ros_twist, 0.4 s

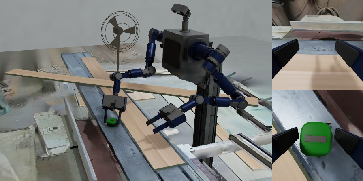R 512 22 28, 28 37 -89, 80 -60 0, 85. L 389 392 149, 92 -1 -39, -1 -100 2, 86. Camera 950 1673 865, -32 -88 -34, -94 35 0

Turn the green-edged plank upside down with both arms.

right_twist: {linear: {x: -0.007, y: -0.012, z: 0.111}, angular: {x: 0.00, y: 0.00, z: 0.00}}
right_gripper: {position: 0.086}
left_twist: {linear: {x: 0.000, y: 0.000, z: 0.000}, angular: {x: 0.00, y: 0.00, z: 0.00}}
left_gripper: {position: 0.086}
